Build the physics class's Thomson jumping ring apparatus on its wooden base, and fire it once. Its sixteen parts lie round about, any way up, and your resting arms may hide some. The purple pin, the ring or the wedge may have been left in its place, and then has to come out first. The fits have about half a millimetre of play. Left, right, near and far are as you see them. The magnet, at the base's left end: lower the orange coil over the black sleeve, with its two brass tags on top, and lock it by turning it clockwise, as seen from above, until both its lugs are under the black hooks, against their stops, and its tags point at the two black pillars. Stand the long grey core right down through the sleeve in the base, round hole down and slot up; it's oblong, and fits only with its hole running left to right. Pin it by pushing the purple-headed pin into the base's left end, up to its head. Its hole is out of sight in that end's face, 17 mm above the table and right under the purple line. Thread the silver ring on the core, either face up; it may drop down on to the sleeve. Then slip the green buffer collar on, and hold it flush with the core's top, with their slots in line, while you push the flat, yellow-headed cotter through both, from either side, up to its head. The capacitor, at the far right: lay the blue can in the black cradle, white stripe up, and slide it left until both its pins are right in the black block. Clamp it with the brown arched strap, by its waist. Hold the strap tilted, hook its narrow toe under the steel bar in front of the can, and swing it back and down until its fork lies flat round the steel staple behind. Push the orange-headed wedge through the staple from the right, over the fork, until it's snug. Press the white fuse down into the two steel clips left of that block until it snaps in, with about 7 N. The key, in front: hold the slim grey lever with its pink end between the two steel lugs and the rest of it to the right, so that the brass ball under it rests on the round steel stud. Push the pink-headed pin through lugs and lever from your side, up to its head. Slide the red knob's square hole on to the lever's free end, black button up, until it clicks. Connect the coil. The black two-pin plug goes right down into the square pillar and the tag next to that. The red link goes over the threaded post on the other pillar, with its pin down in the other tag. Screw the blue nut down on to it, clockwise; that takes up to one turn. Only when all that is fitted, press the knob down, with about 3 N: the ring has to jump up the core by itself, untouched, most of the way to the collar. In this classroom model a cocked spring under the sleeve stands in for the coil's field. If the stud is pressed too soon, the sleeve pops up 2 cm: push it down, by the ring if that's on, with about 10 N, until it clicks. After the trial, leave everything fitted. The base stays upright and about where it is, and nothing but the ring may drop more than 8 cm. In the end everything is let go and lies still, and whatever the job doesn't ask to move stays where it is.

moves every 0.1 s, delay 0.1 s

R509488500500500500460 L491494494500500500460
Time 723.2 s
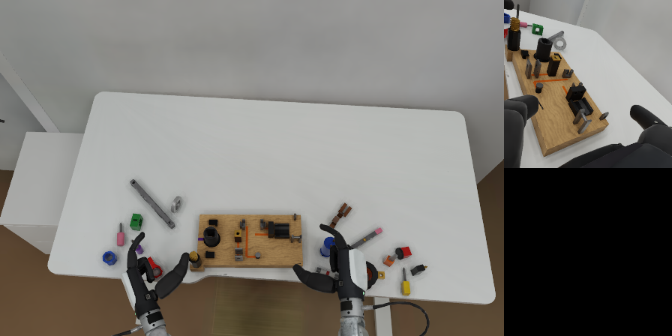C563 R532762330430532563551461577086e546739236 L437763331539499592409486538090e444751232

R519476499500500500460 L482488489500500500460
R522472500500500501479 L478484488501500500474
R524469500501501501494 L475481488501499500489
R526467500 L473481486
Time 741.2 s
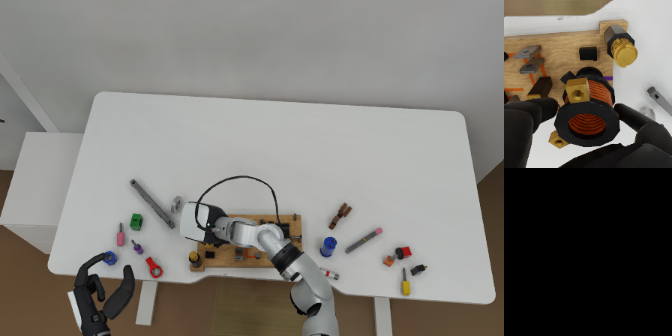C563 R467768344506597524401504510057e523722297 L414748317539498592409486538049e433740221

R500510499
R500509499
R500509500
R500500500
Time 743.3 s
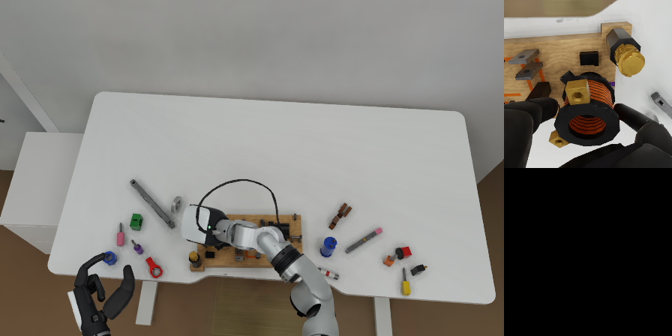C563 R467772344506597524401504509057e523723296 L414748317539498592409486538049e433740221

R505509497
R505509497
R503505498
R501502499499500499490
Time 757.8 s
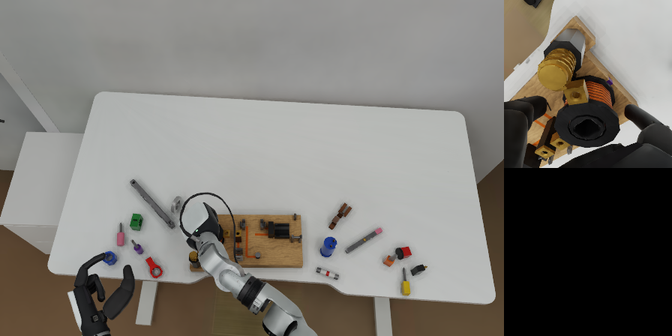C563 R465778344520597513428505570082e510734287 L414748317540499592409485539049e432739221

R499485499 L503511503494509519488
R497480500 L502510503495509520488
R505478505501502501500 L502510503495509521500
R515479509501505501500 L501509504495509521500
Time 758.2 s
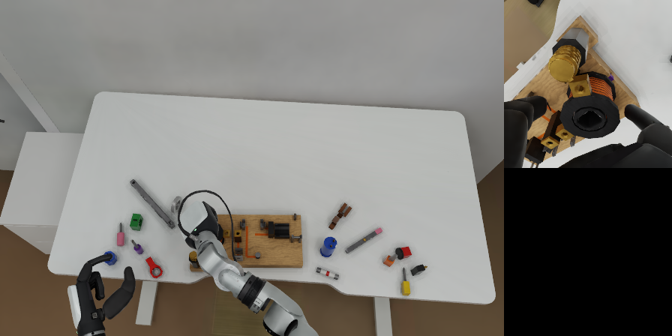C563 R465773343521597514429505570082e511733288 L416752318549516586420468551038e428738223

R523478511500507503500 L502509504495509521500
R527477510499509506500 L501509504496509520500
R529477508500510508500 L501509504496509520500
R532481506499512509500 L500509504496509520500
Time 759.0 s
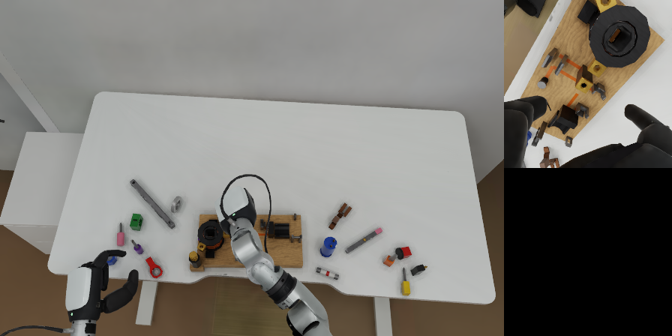C563 R491763347513599510450498586082e525736286 L419759320552552567462444574038e419735230

R538490502503512505500 L499507505496509520500
R538490501503511504500 L498507506496508520500
R539490500504511503500 L498507506496508520500
R541490500505511502500 L498506506497508520500
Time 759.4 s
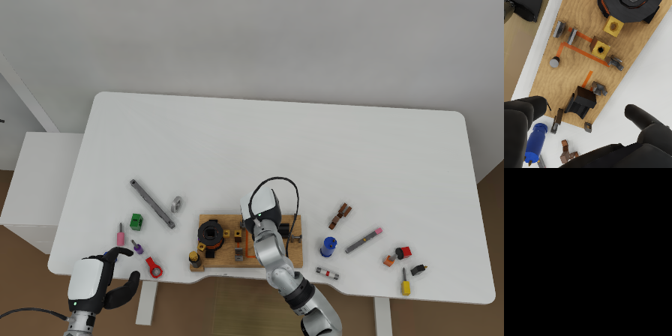C563 R504762346511599511461494592082e533738282 L420763321546568557486443581038e415732233

R541490499505511502500 L498504507497508520500
R542490499505511501500 L498505507497508520500
R542490497505511500500 L499505508497508520500
R542490496506510499500 L499505508497508520500
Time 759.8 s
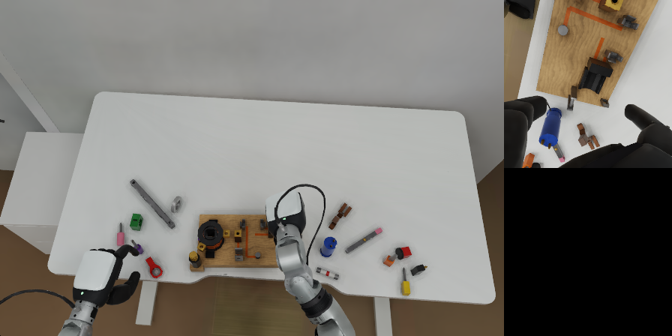C563 R516761345512598513471491595082e539739277 L421765323536579549507445583038e413730236

R542489494506510498500 L500506507496509519500
R543488494507510498500 L499506507496508519500
R542487494507509497500 L499506507497508519500
R543487493508509496500 L500506508497508520500
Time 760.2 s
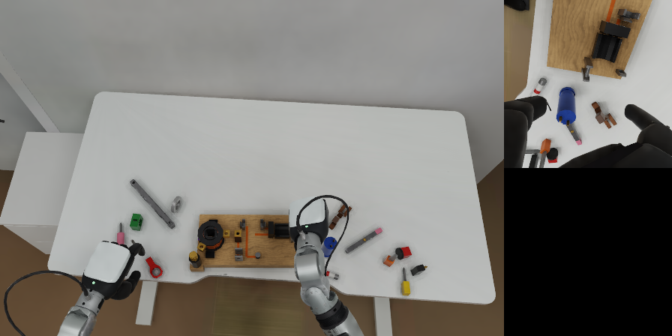C563 R532759340518597516482487597082e545739269 L423769324520590539532456584038e410727240

R542486491508509495500 L500506508497508520500
R542485489508508494500 L499505509497508520500
R542484488509508493500 L499506508497508520500
R542484487509507492500 L499506508496508520500
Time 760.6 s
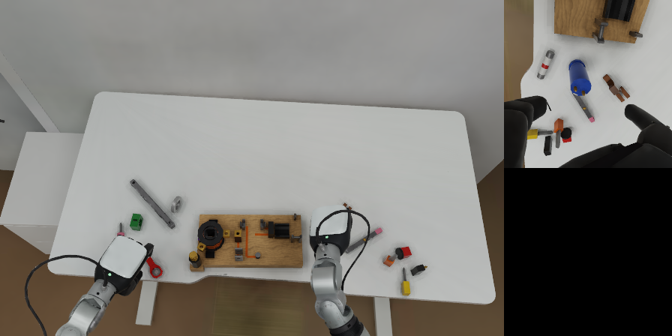C563 R543757336526595520488483598082e550738262 L425772325504594534550468581038e409726244

R539485487509506491500 L499507508496508520500
R537485487509506490500 L499506508496508519500
R525488492507504493500 L497504506498504513500
R521493494506503493500 L497504506498504513500
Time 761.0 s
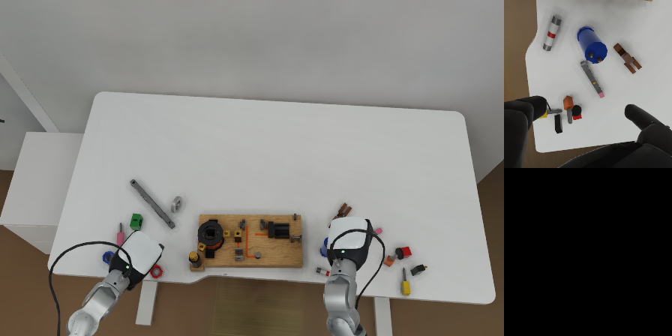C563 R553755330536590525490477597082e552737251 L427776326487595529565487575038e408725250

R521499493506503493500 L497504508498506516500
R519499494505503494500 L497501508499505512500
R512496498504502496500 L496504505498505513500
R509494501502502498500 L497505506498506516500
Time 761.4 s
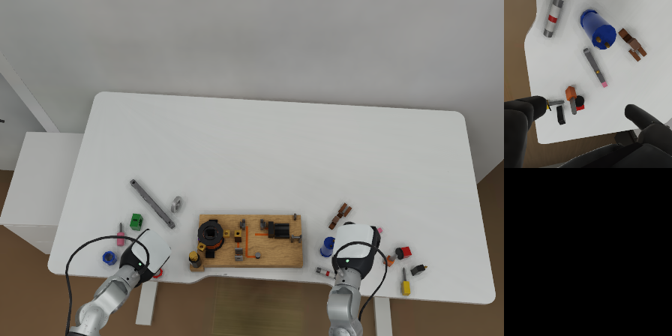C563 R556756329540587528490474596082e552737247 L428778327477594527571498570038e408726254

R509496499501502498500 L497506509499506516500
R508497499 L496508507499504512500
R508497499 L494507505499502509500
R506497499 L493503506500500506500
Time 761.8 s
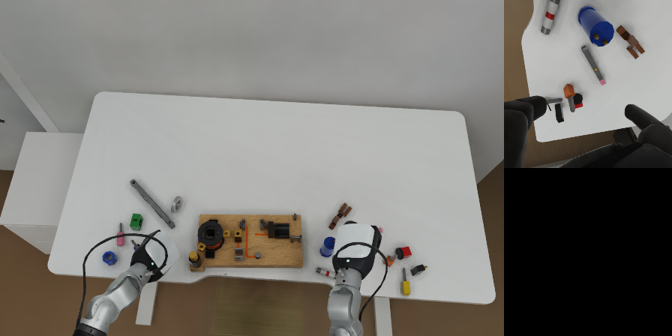C563 R557756329540587528490473596082e552737247 L429781328465590527576510564038e409727257

R505498499 L493502507501499503500
R503499500 L493502508
L493502509
L494500509503499501500
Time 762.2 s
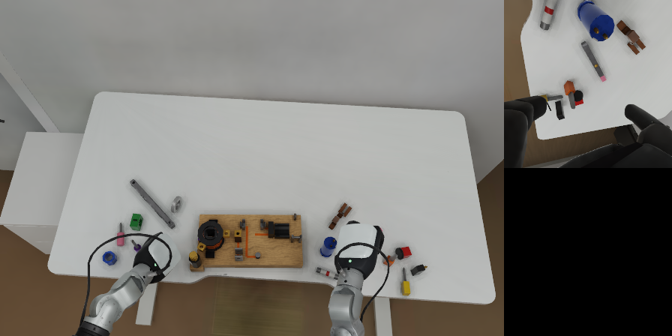C563 R558755328541587528491473596083e553737247 L428784327463590525576513563038e409729258

L494497509503499501500
L495495509503498500500
L495495508503498500500
L495494508503498500500
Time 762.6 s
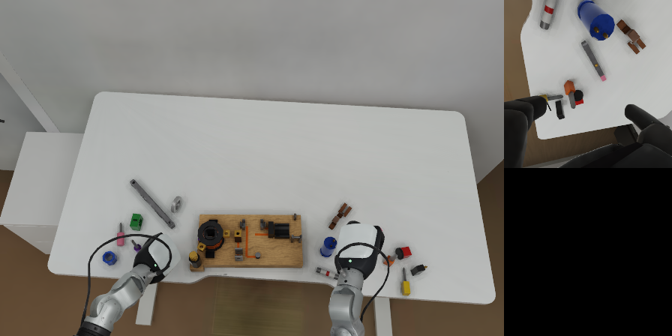C563 R558755328542586528491473596083e553737247 L428786328463589526576513563038e409729258

L495493508503498501500
L495493508503498501500
L495494507
L497495506
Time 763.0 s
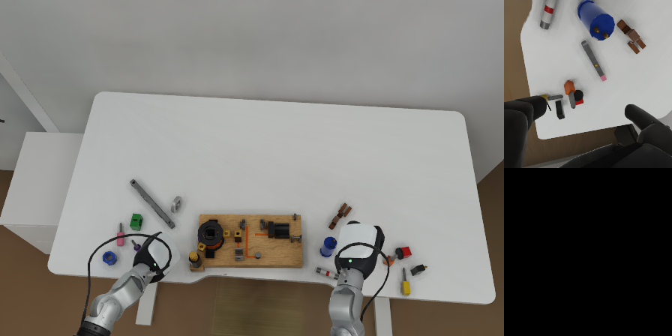C563 R558755328542586528491473596083e553737247 L427785329463589527576513564038e409729258

L498496504
L499498502
hold
hold
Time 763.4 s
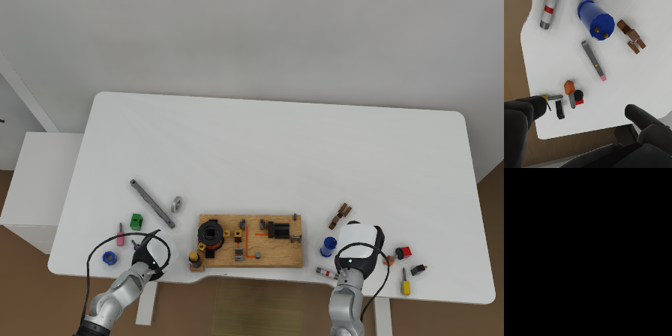C563 R558755328542586528491473596083e553737247 L427784330462588527575512565038e410729259

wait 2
L497512503
L493522506
L493522504
L493519500
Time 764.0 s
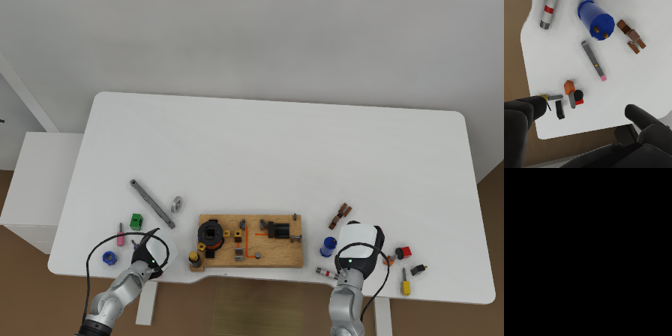C563 R558755328542586528491473596083e553737247 L425789332462588528575511566038e411731260

L495515501
L497512501499501500492
L498509500499501500492
L500506499
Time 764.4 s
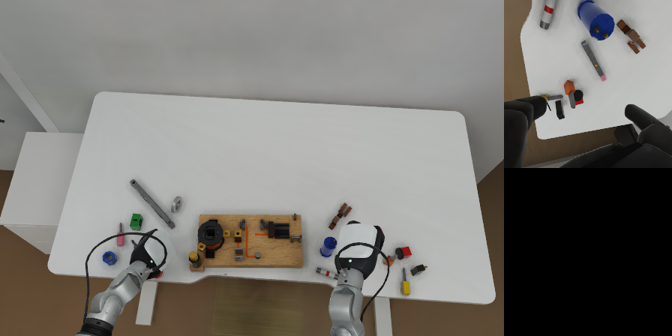C563 R558755328542586528491473596083e553737247 L423792333462588528575511566031e411732260

L501504499
L502503498499501500472
L503502498499501500472
L503502498499501499490
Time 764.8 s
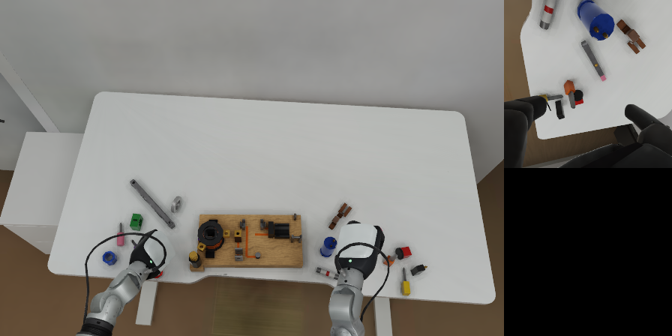C563 R558755328542586528491473596083e553737247 L423792333462588528575512566015e412733261

L503502499499501499490
L502502499499501500490
L501502498
L501501498
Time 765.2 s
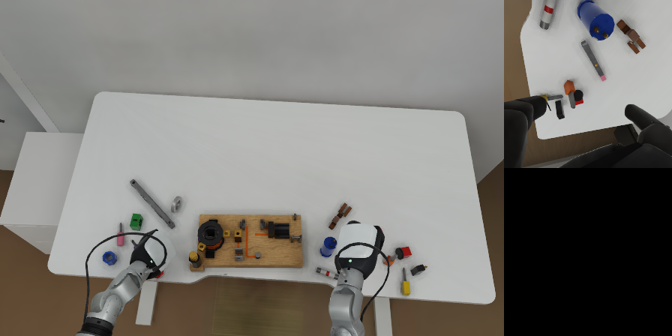C563 R558755328542586528491473596083e553737247 L423792333462588528575512565015e412733261

L501498498
L500496499
L500490499
L500485500
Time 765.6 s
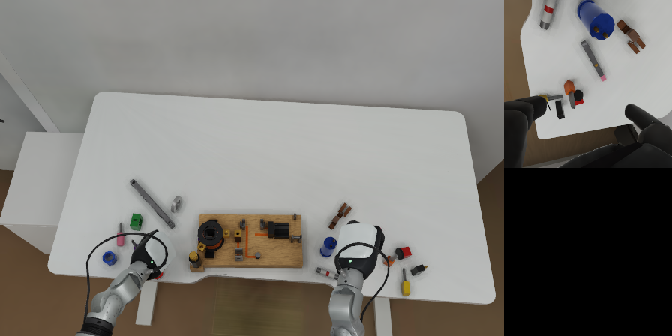C563 R558755328542586528491473596083e553737247 L423792332461588527576514564015e411732261

L501480502
L500480503
L501486503
L500491503
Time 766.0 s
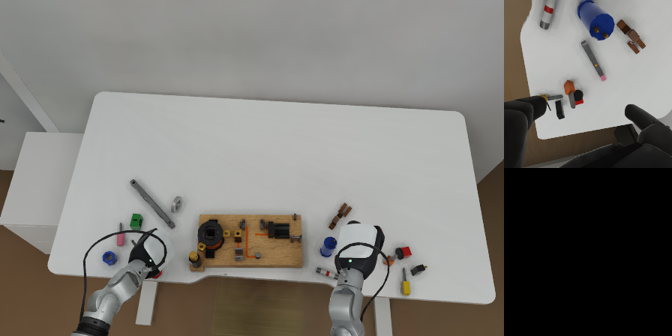C563 R558755328542586528491473596083e553737247 L423787331461588526576514564015e410730260

L500494504
L500494504
L499495504
L500495504
L499496503
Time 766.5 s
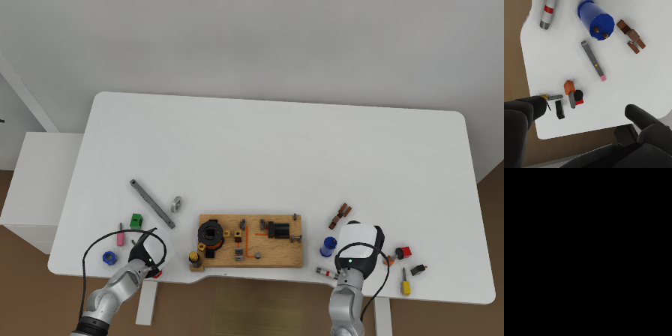C563 R558755328542586528491473596083e553737247 L423787332462588527575513564015e410730260

L499497502
L500498502
hold
hold
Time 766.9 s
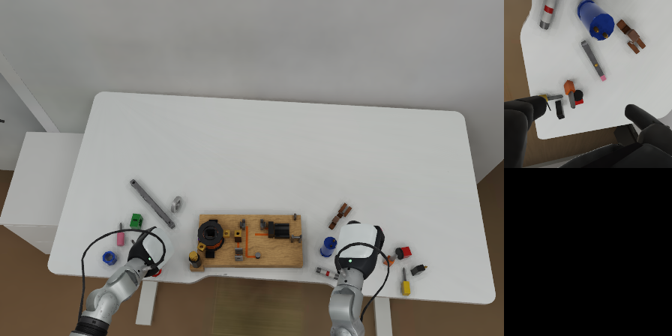C563 R558755328542586528491473596083e553737247 L423786332462588527575513565015e410729261

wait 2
L508487501499507499490
L516474502498514499490
L523470501496520499490
L526475499494521499490
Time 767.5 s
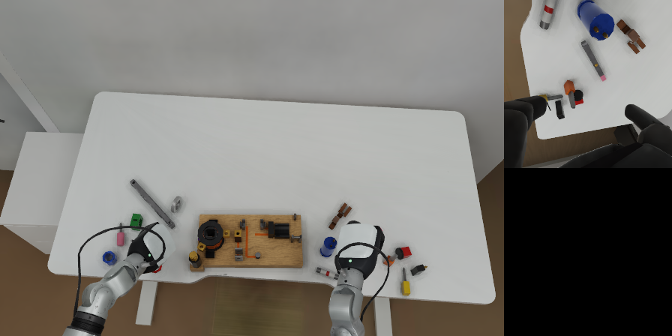C563 R558755328542586528491473596083e553737247 L429775335467588534585512551015e409725265

L525482496493521499490
L523488493491521500490
L522490493491520500490
L522490494491520499490
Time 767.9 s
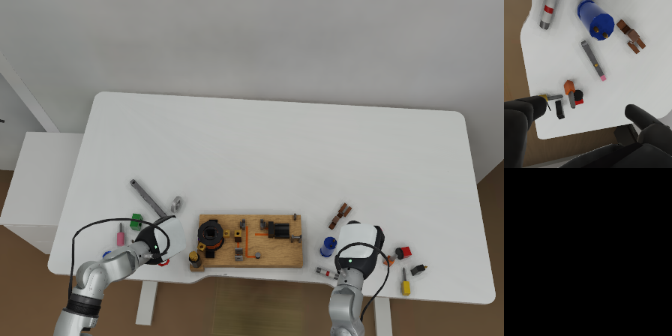C563 R558755328542586528491473596083e553737247 L436768337474589537594514531015e410721272

L522493493491520499490
L521494494492521500490
L518496494492520501490
L517496495492520502490
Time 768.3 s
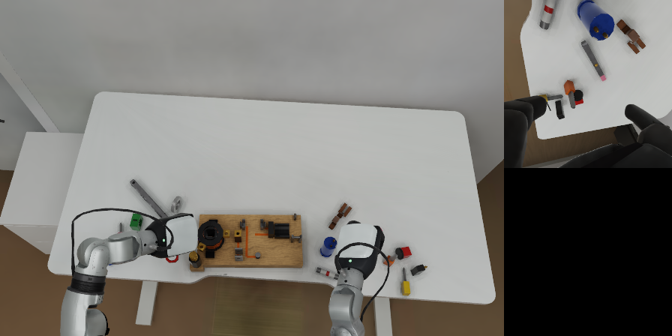C563 R558755328542586528491473596083e553737247 L446762337486592537599513504015e415716282

L516497496492519502490
L515498496492519502490e517475522
L514501497492518503490e518473519
L514504497492519503490
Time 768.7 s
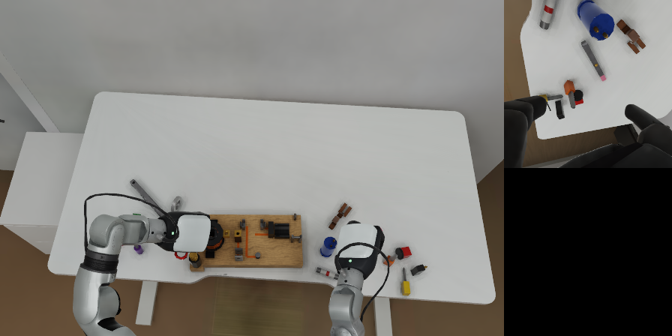C563 R558755328542586528491473596083e553737247 L456757338498594534596511475015e423708291

L514508498493519503490
L510509500494517503490
L503508501496510503490
L497512501497505504490
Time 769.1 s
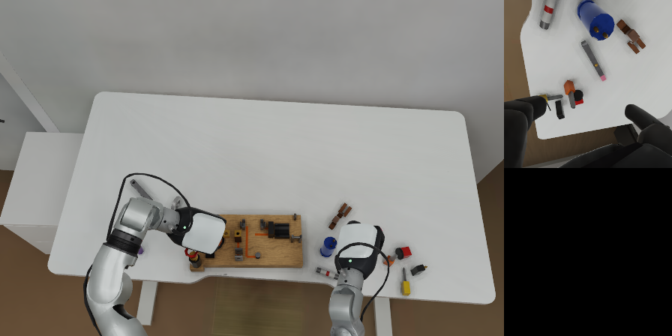C563 R558755328542586528491473596083e553737247 L462759337504596529589510455015e429703296

L495514500498502503490
L497513502
L497511502499501502490
L497508501e506495502
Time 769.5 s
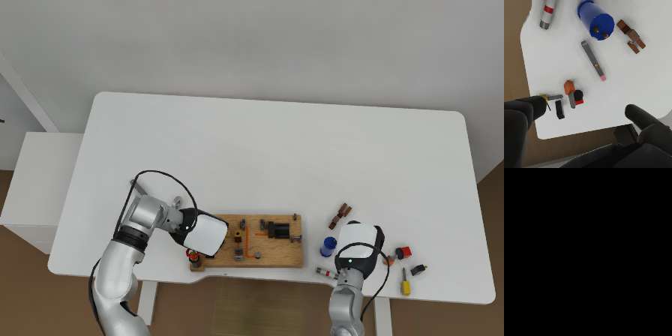C563 R558755328542586528491473596083e553737247 L462762337504596528587510452015e432703297

L495509501
L496509501
L496510502
L496508502
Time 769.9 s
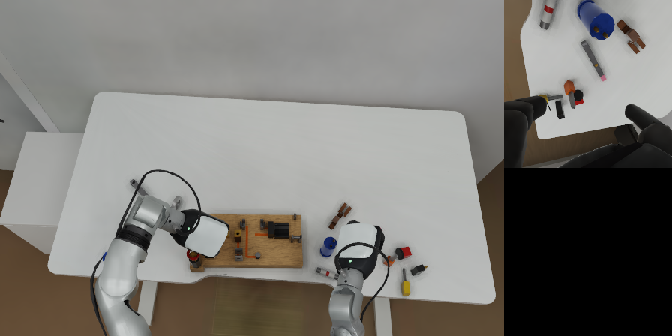C563 R558755328542586528491473596083e553737247 L462765337504596527587510451015e432703298

L497505501
L497503501e501495500
L497502500e501495500
L496502500
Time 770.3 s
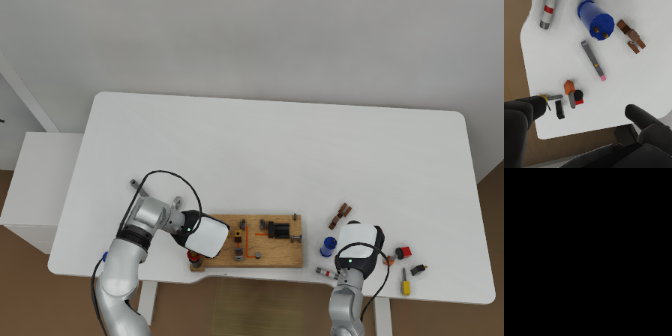C563 R558755328542586528491473596083e553737247 L462766337504596527587510452015e433703298

L496501501
L497500502
L497500501
hold
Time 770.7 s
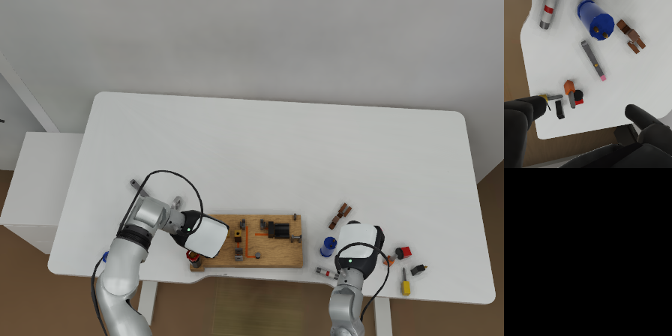C563 R558755328542586528491473596083e553737247 L462766337502596527587511453015e433702298

hold
hold
hold
hold
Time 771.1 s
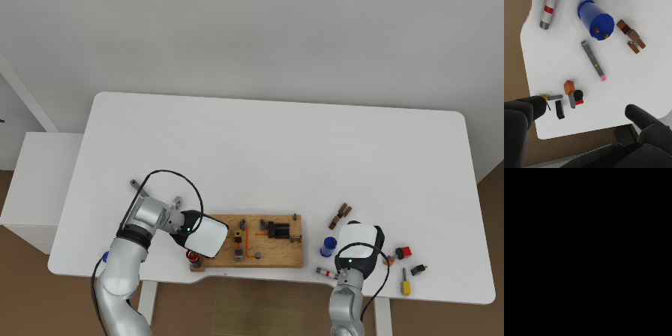C563 R558755328542586528491473596083e553737247 L462766337503596526587510453015e435703299

L498502500497500496490
L496504500493499492490
L494507502495499495490
L491508502
L493508500
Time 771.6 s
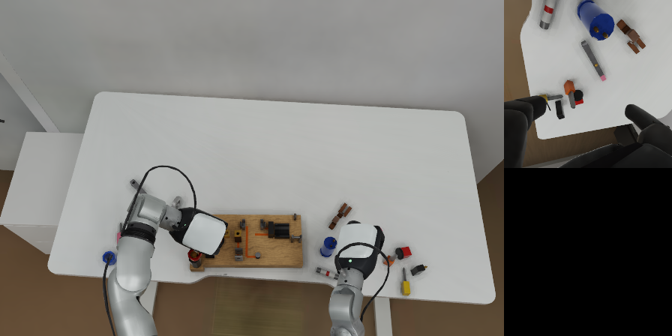C563 R558755328542586528491473596083e553737247 L462767338510597522588502453015e437705300

L496509499
L495509499
L496509498
L497511498e503500501
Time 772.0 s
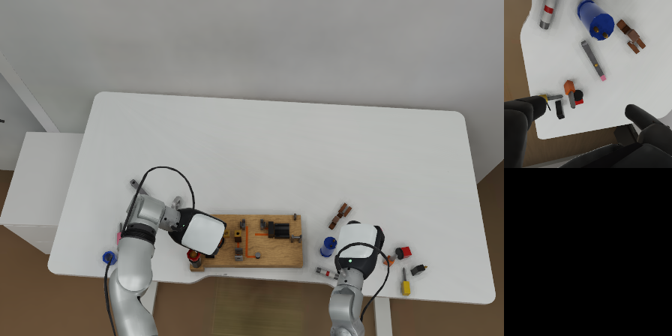C563 R558755328542586528491473596083e553737247 L462769338509597522588502453015e438706300

L497512499e504501501
L497510498
L498510498
L499511499
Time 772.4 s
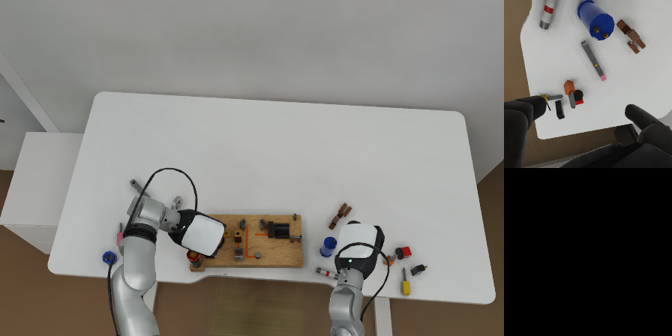C563 R558755328542586528491473596083e553737247 L461770338509597522588502453015e439707300

L499510499
L500500500500500500490
L500500500500500500490
hold
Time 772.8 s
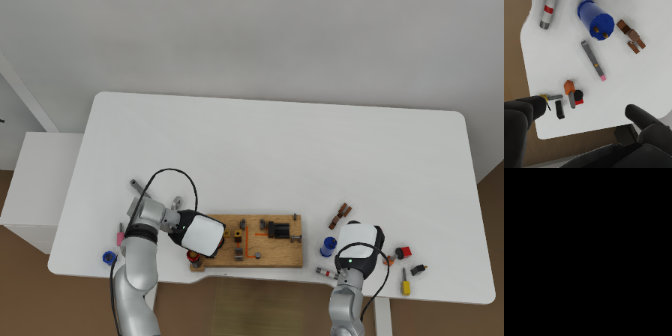C563 R558755328542586528491473596083e553737247 L461771338509597522588502453015e439708300

hold
L499502500
hold
L499502499
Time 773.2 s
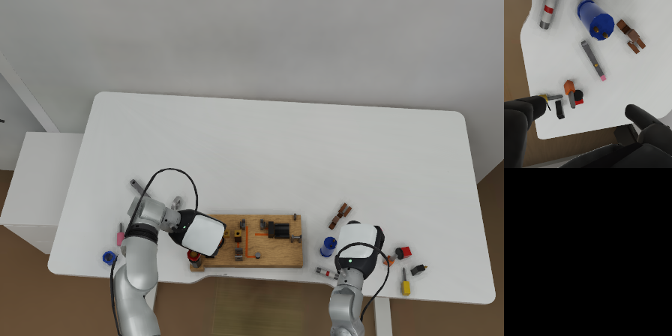C563 R558755328542586528491473596083e553737247 L461771338509597522589502454015e439708300

L499502499
hold
hold
hold
